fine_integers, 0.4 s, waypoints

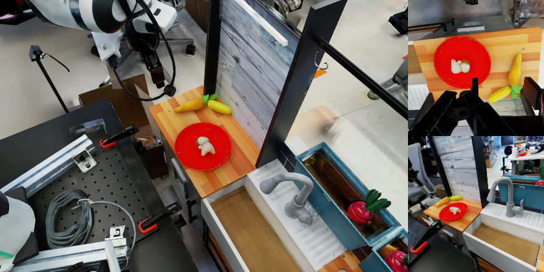R 452 187 386, 11 -6 -99, 6 100 -5, 58. Camera 295 -386 972, 26 50 -83, 89 -46 0
45224,18660,38560,827,30251,-839,5767

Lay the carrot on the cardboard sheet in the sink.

56432,25379,22632,2516,30262,-84,5779
